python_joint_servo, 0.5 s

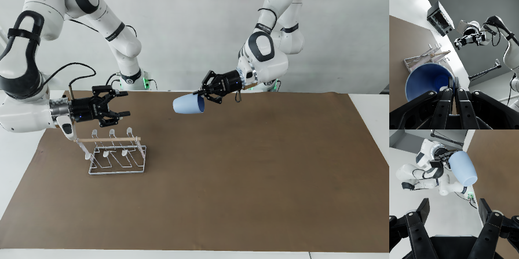R joints -45 24 40 -94 55 75 -41, 539 -260 326, -36 92 -17, 30 -6 -95, 74. L joints -14 -12 -20 -133 -111 132 67, 471 -28 307, 27 -94 -19, -47 -30 83, 5. Camera 1051 -44 883, -59 1 -81, 0 100 2
right.servo_j([-0.789, 0.423, 0.701, -1.637, 0.956, 1.301, -0.718])
right.gripper.move(0.074)
left.servo_j([-0.248, -0.206, -0.357, -2.322, -1.942, 2.310, 1.169])
left.gripper.move(0.005)

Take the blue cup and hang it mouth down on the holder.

right.servo_j([-0.775, 0.058, 0.792, -2.151, 1.493, 1.567, -0.631])
right.gripper.move(0.086)
left.servo_j([-0.256, -0.339, -0.298, -2.456, -2.365, 2.236, 1.115])
left.gripper.move(0.000)
